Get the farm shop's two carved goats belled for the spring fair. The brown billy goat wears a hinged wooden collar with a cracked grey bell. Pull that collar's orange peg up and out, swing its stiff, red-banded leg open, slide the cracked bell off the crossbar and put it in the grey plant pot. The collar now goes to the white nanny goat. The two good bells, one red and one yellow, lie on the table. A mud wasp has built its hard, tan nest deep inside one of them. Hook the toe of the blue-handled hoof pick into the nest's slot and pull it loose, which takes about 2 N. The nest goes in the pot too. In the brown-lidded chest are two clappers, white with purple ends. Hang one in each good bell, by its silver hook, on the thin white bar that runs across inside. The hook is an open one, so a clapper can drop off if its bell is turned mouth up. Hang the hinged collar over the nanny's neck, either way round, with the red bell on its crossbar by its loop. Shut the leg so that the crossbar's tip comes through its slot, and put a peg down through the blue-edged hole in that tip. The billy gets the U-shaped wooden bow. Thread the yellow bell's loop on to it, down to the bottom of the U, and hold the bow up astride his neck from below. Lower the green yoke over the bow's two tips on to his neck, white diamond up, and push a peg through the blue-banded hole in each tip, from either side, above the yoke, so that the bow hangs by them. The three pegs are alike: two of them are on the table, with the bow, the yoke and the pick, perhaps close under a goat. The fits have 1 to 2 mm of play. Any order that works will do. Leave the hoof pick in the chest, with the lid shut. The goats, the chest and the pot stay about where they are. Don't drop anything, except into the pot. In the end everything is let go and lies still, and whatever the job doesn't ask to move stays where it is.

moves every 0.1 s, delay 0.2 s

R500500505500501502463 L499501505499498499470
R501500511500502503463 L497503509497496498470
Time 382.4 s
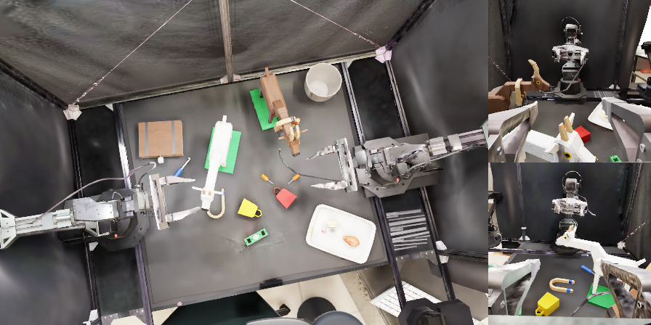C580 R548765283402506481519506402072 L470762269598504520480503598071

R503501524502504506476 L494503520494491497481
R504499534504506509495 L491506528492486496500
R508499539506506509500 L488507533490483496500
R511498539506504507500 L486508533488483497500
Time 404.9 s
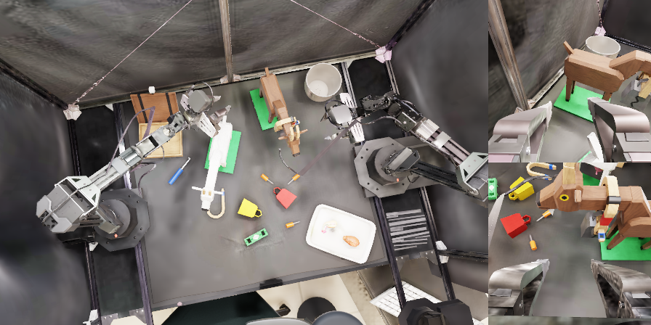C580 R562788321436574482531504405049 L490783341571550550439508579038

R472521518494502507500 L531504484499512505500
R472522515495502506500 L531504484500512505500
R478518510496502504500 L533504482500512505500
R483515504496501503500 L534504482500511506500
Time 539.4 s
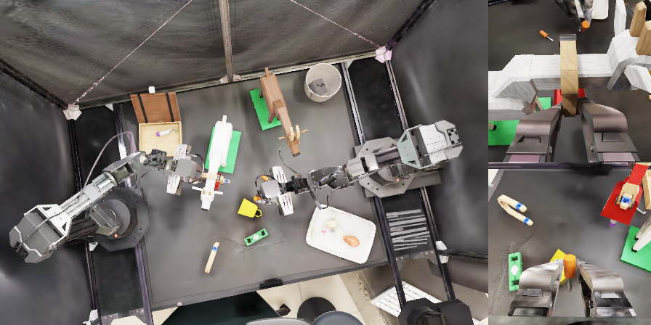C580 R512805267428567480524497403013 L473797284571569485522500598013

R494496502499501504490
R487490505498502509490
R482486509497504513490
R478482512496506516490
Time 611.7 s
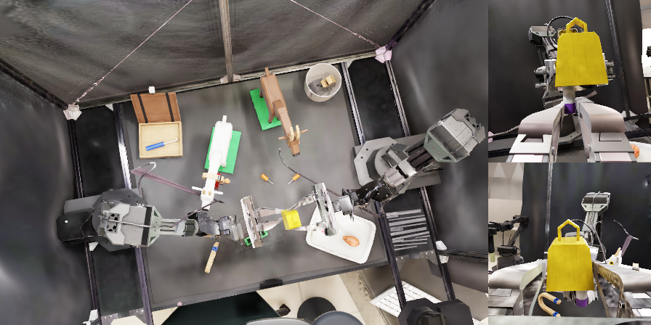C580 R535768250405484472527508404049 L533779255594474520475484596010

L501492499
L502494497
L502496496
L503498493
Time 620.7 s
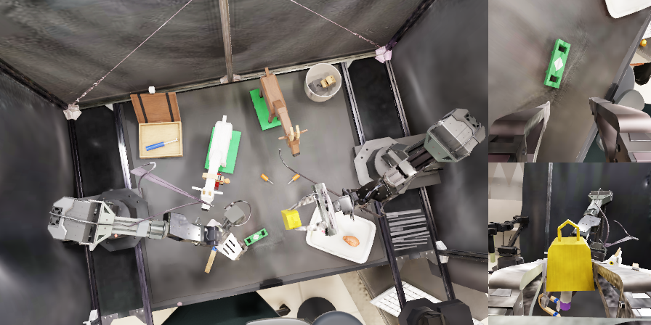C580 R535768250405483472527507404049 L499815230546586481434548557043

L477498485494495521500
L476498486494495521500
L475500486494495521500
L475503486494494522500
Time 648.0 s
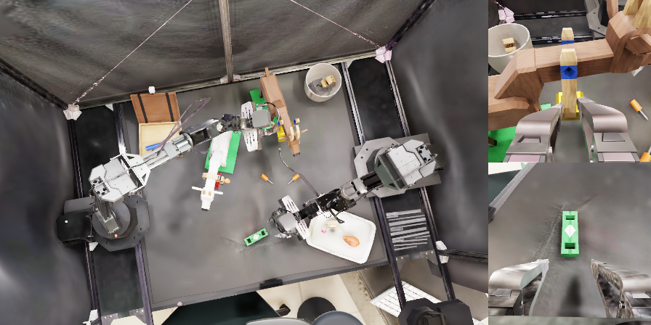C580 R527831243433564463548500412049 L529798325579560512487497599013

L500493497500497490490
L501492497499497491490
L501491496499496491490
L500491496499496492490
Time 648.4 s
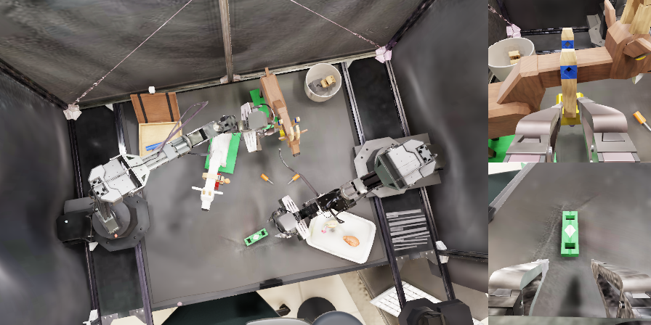C580 R527831243433564463548500412049 L530796326585551516484496599013

L500489494499495492490
L502489491499496492490
L502490489499496492490
L502490489499496492490
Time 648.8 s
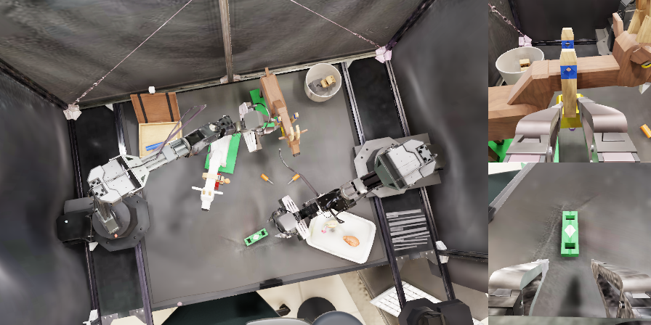C580 R527831243433564463548500412049 L530794327588542523477496597013

L501492491499497494490
L501493491498498495490
L501493491499499496490
L500494492
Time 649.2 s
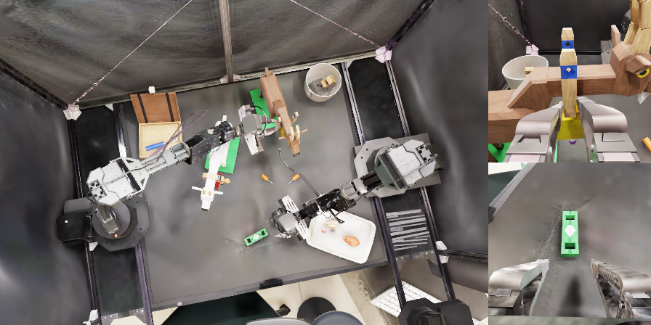C580 R527831243433564463548500412049 L531792327589536528471497596013

L500496491
L500496491
L500495491
L500495493
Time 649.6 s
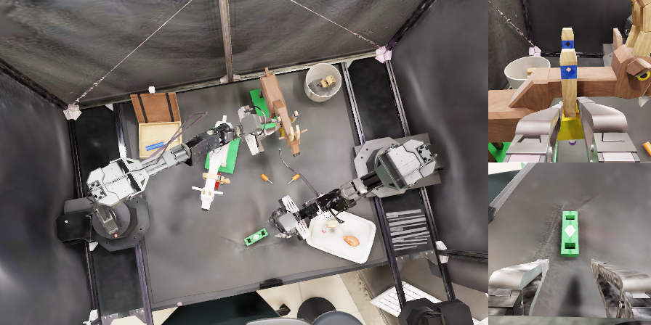C580 R527831243433564463548500412049 L531792326589535529470498595013

L501497495
hold
hold
hold
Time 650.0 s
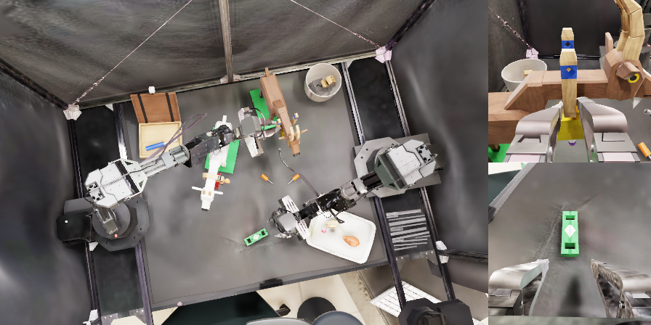C580 R527831243433564463548500412049 L531791325590534528471498596013

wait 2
R498502500
R495504498
R491507496
R487507494
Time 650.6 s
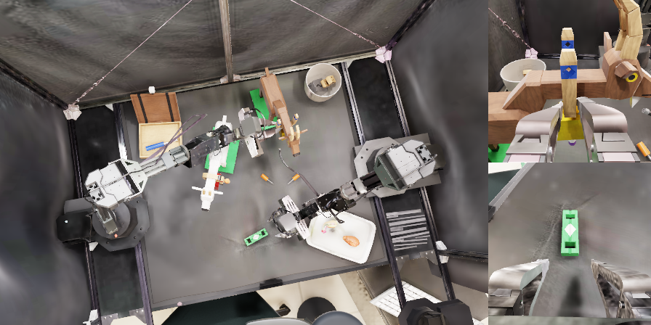C580 R527832243433565464548500412049 L531791324590534528471498596013

R486506494
R489502495
R491501496
R491501496
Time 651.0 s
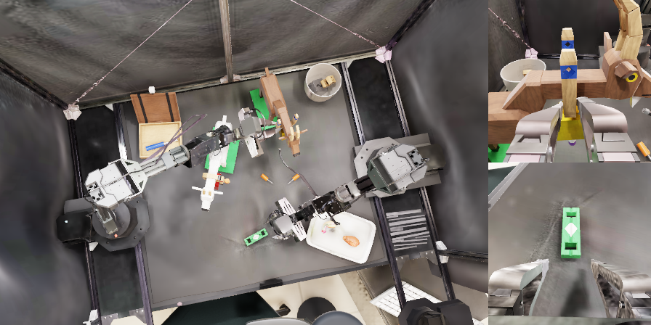C580 R524835241434566464549501413049 L531791324590534528471498596013

R490502496
R489501495
R492500497
R492499497
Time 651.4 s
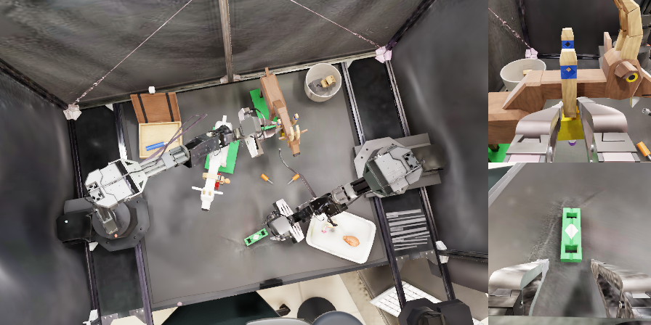C580 R522837240434566464549501413049 L531791324590534528471498596013

R492499497
R493498498
R496498499
R497498500
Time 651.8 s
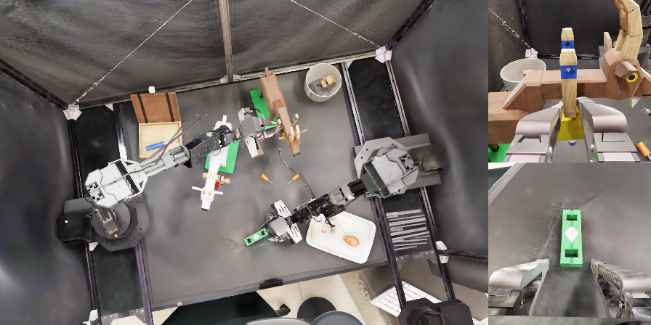C580 R521837239434565463549501413049 L531791324590534528471498596013

R497498500
R497498500500501501495
R497499500500501501495
R497498499500500501492
R498498499500500501492
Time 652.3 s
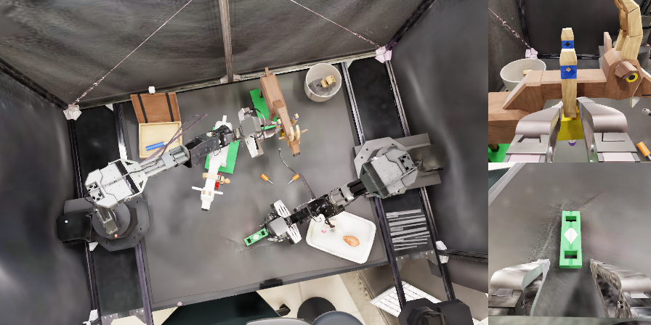C580 R521837239433565464548500412046 L531791324590534528471498596013

R500499499500499500492
R500500500500500500492
R500499500500500500492
R500500500500500500492
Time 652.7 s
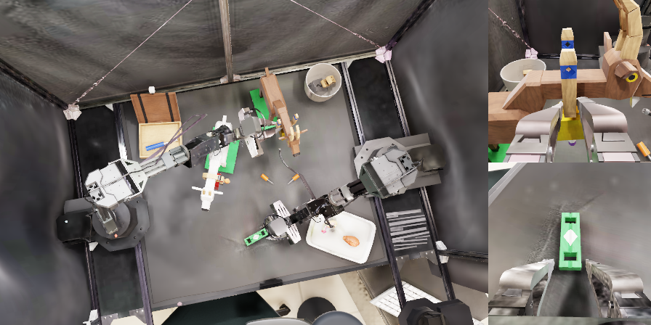C580 R520837239433565463548501413034 L531791324590534528471498596013

R499499500500500500492
R500500500500500500492
R500499500500500500492
R500500500500500500495
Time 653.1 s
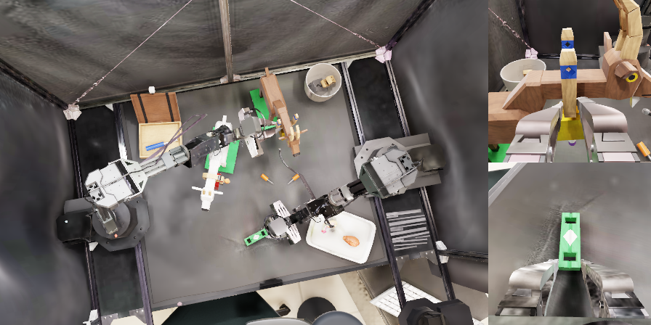C580 R520837239433565464548501412025 L531791324590534528471498596013

R500500500500500500495
R500500500500500500506
hold
hold
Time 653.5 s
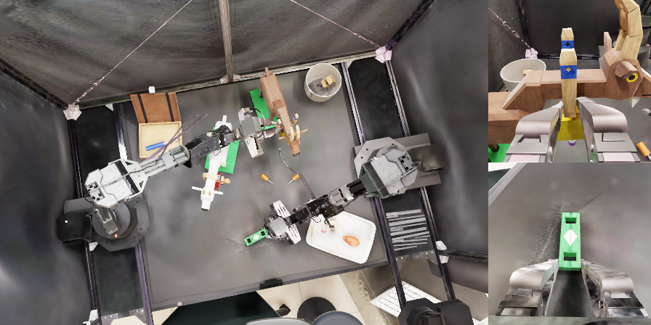C580 R520837239433565464548501412024 L531791324590534528471498596013

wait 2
R500495500500500500490
R500490500
R501478502
R500466502
R503458511500501501490
R506456518501502500490
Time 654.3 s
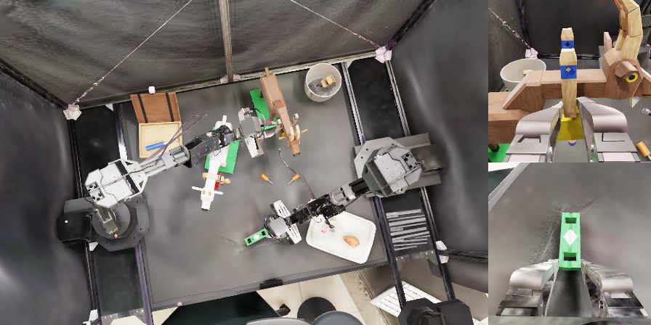C580 R520832239433565464548500412024 L531791324590534528471498596013

R510455529502504499490
R513455535502505498490
R513455538502505498490
R514457539502504498490
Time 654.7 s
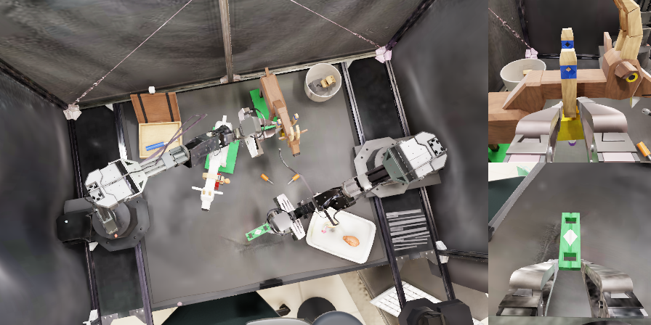C580 R522816247432565467545502411024 L531791324590534528471498596013

R515459540502503498490
R515459540500504498490
R515461539499504498490
R515461538499504499490
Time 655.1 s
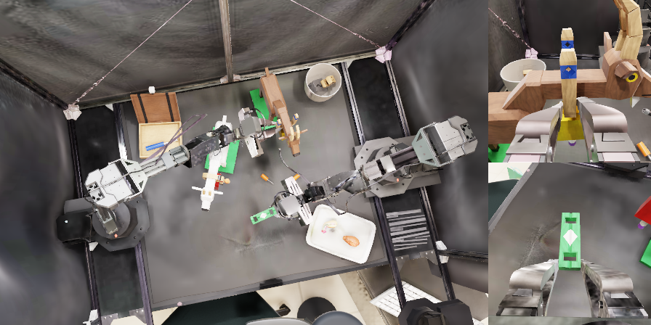C580 R526800261431567472542505409024 L531791324590534528471498596013

R514461538498503499490
R512460537498503500490
R511460537497503500490
R511460537497502500490
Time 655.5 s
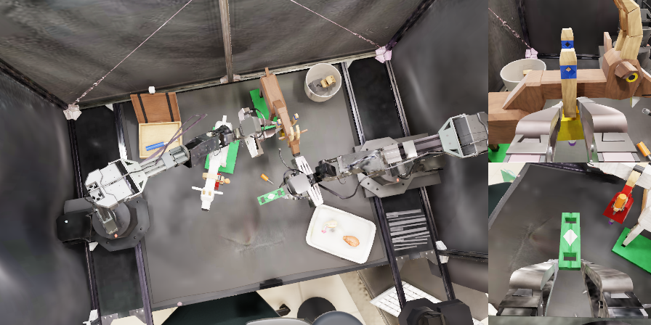C580 R531787275431567474539504408024 L531791324590534528471498596013

R511461538497502500490
R511460538497503501490
R511460539497502502490
R512460540497502502490
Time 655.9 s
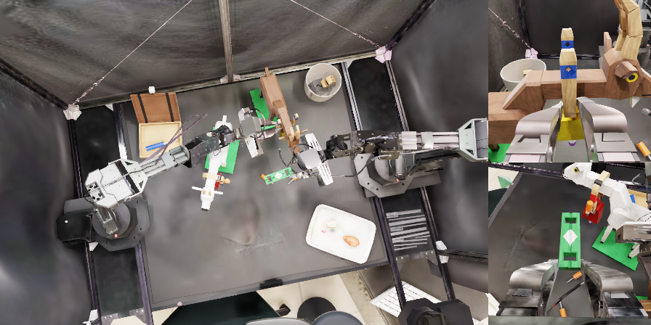C580 R536773289430566475536503407024 L531791324590534528471498596013

R511460542497502502490
R511462542497502501490
R509465543497503501490
R508468544497503501490
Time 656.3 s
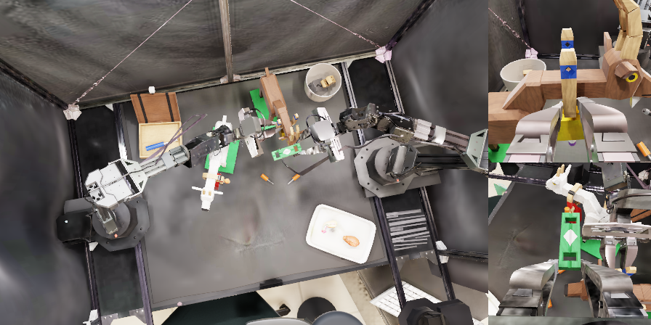C580 R541760304427564476534503406024 L531791324590534528471498596013

R504476543498502500490
R501482541498502500490
R499487534
R496497534
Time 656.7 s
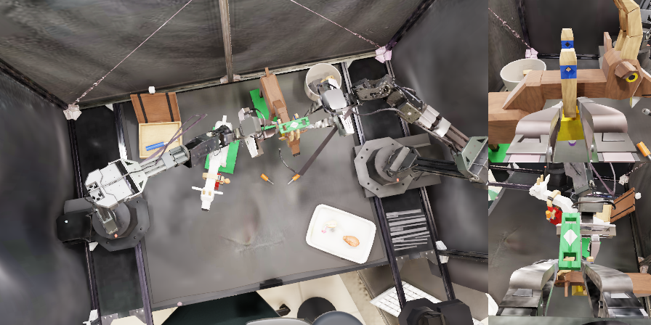C580 R544750320426564479530504405024 L531791324590534528471498596013

R494504536497501500490
R494506529497501500490
R495518518497500499490
R494529509498499498490
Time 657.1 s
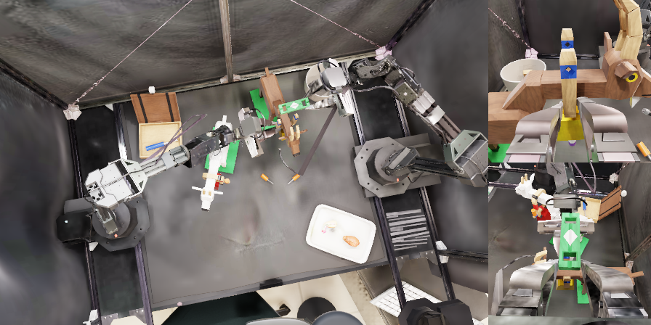C580 R543750332426564480528503404024 L531791324590534528471498596013

R495528504497499498490
R497527496497499498490
R498526490497499498490
R498525488497498498490
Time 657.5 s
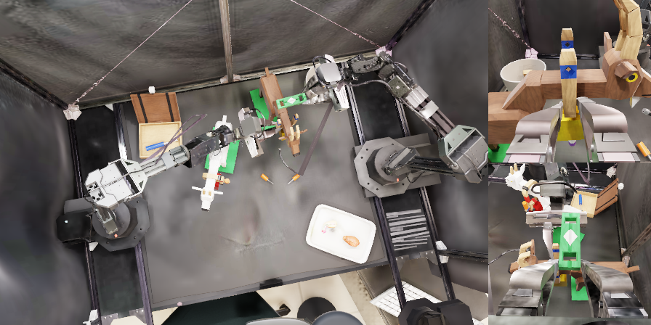C580 R543758334427565480528503404024 L531791324590534528471498596013

R498520487497498499490
R499516488497498499490
R499512490
R499510490
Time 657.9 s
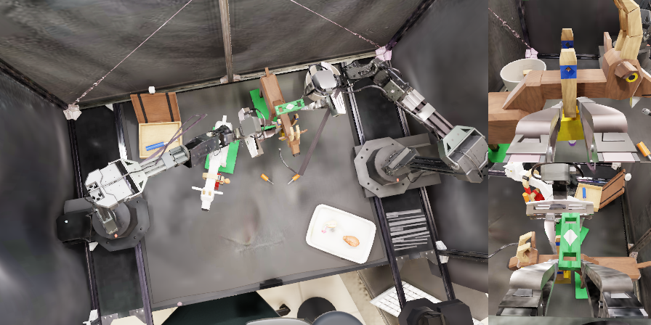C580 R542764332428567479529502404024 L531791324590534528471498596013

R499509491
R499509490
R499509490
R499509490498498500490
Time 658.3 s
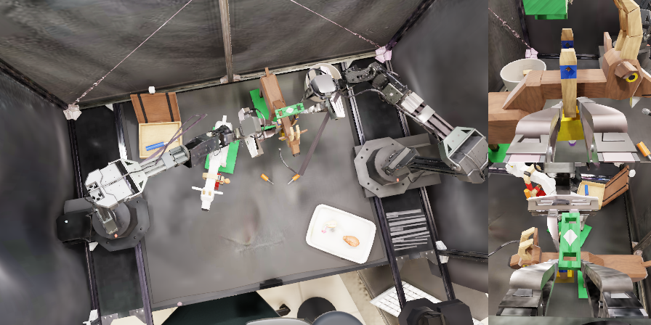C580 R543767330429567479529501404024 L531791324590534528471498596013

R499506492
R498504494
R498503494
R498502495497499500490
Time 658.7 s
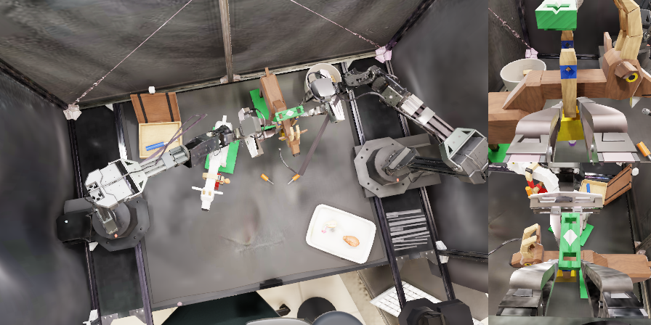C580 R543769329429567479530502405024 L531791324590534528471498596013

R498502495497499500490
R499502495
R499503496
R499503497
R499503499
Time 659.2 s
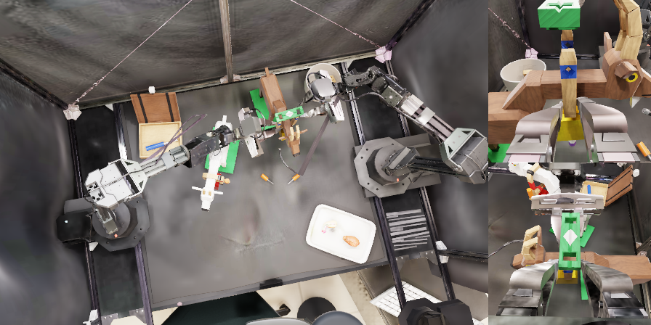C580 R543769328429566477531500405024 L531791324590534528471498596013

hold
hold
hold
hold
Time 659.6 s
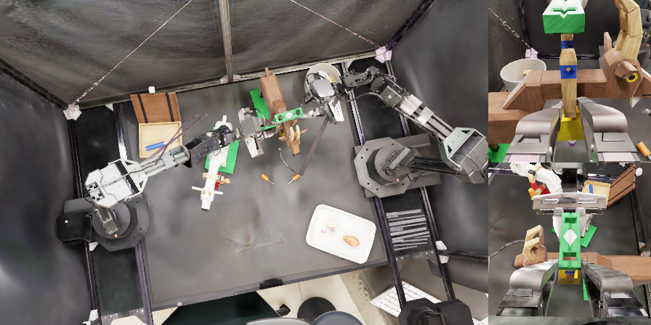C580 R542769328429566476531499405024 L531791324590534528471498596013

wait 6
R500502500500499500490
R500504501499498500490
R501506501
R501507501498498501490
R501505502
R501502502
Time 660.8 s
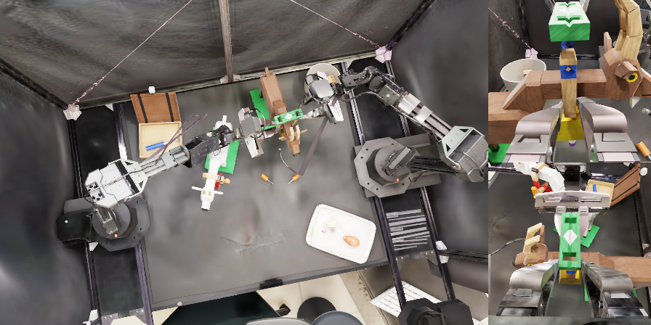C580 R542771327430566474534499406024 L531791324590534528471498596013

R501501501
hold
hold
hold
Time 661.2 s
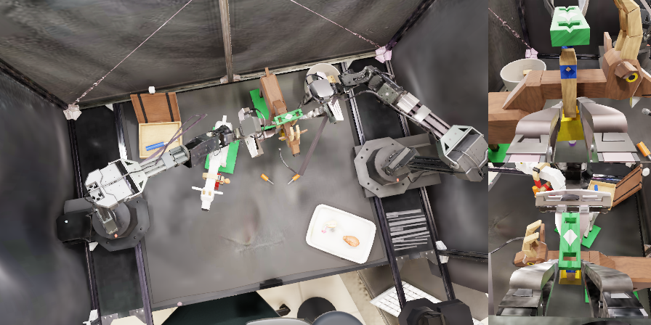C580 R543772328429565473534498406024 L531791324590534528471498596013

hold
R500500502
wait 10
R500501501
R500503501
R500505500
R501508499
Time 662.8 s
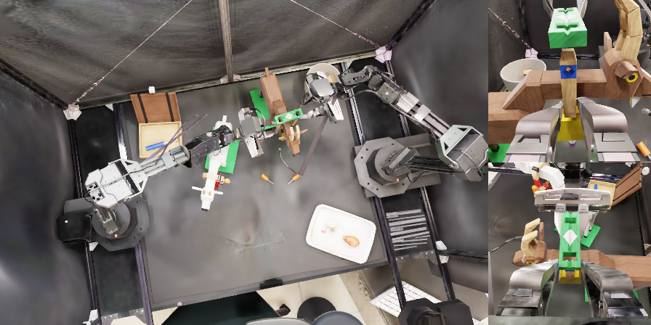C580 R542772328429565473535498406024 L531791324590534528471498596013

R501510499
R501511499
R501511499
R501512498
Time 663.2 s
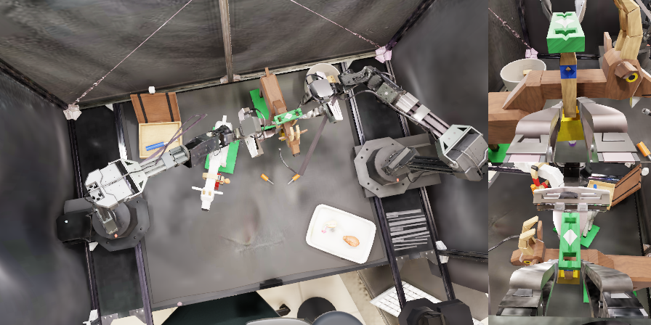C580 R542773328429565473535499406024 L531791324590534528471498596013

R502513498
R501513498
R502512498
R501512498
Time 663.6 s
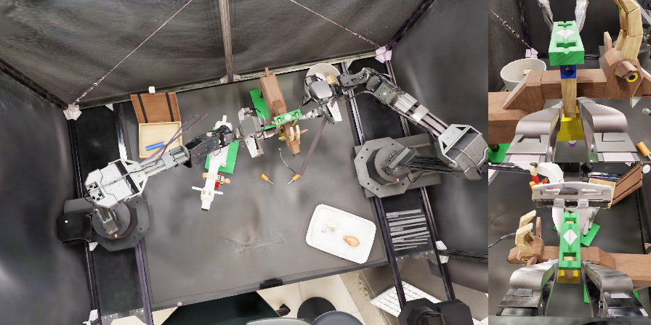C580 R542776328429565473535499406024 L531791324590534528471498596013

R501513498
R501512498
R502512498
R501513498
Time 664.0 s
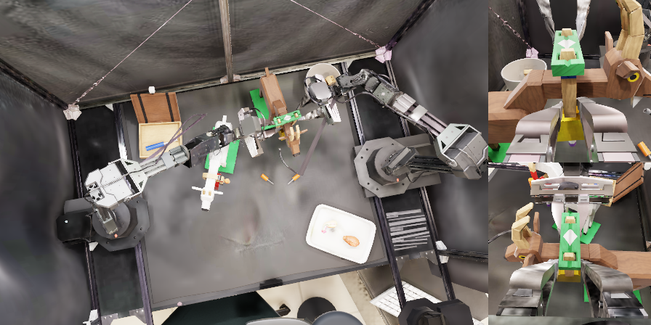C580 R542779328429565473535499406024 L531791325590534528471498596013

R502512498
R501512498
R501512498
R502510498
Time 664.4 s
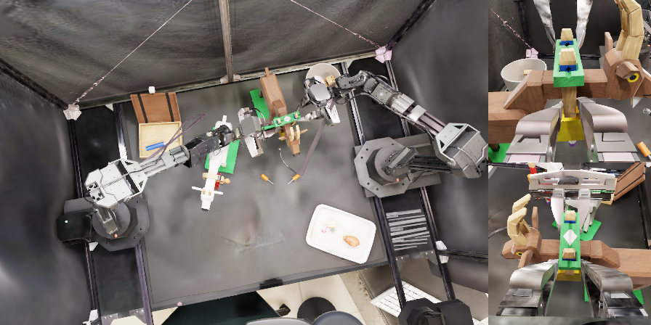C580 R542781328429565473535499406024 L531791325590534528471498596013

R502508498
R502506498
R502505498
R501504498
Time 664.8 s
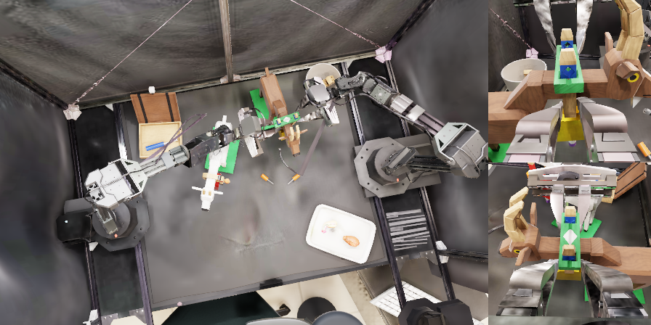C580 R542783328429565473535499406024 L531791325590534528471498596013

R501503498
R501502498
R500502499
hold
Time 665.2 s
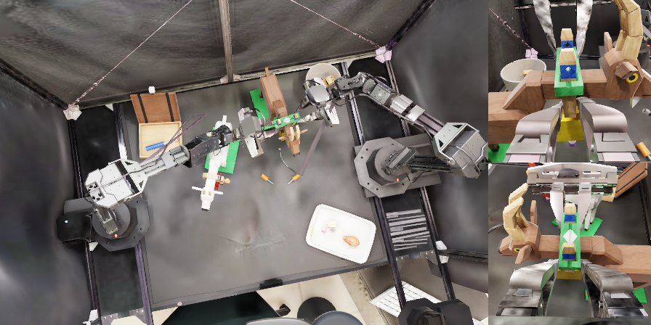C580 R543784328429565473534498406024 L531791324590534528471498596013

hold
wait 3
R500500500500500500514
R500500500500500500514
R500499499500500500511
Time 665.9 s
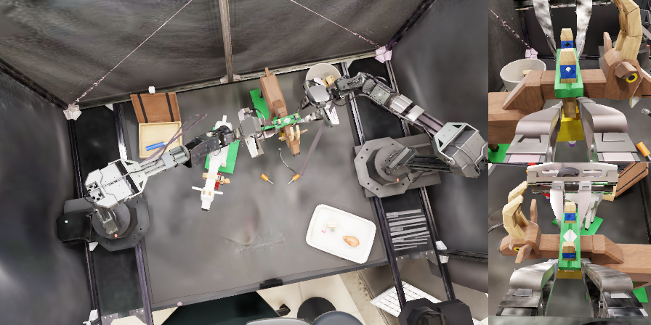C580 R543784328429565473534498406026 L531791324590534528471498596013

hold
hold
hold
hold
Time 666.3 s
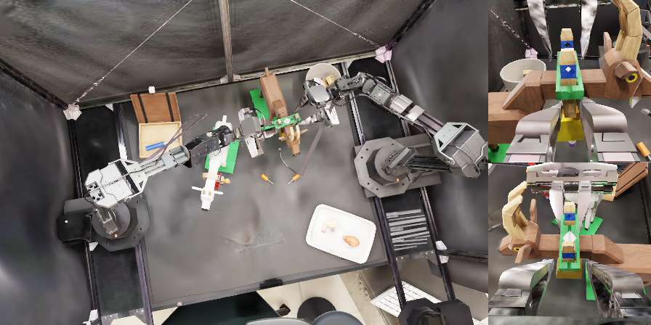C580 R543784328429565473534498406037 L531791324590534528471498596013

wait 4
R503496501
R507493503
R515487506
R521481510
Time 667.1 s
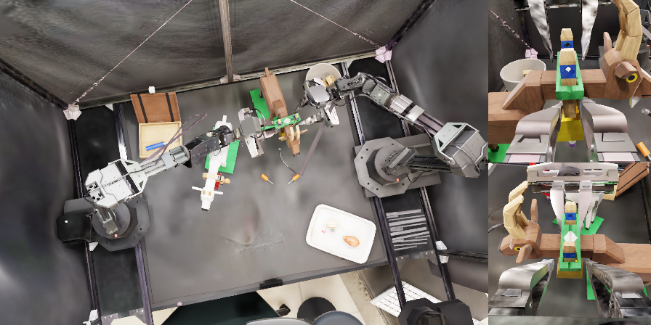C580 R543784327430566472535497406037 L531791324590534528471498596013

R527486507502500499500
R531494503504499498500
R528508492505497496500
R526520483505496494500
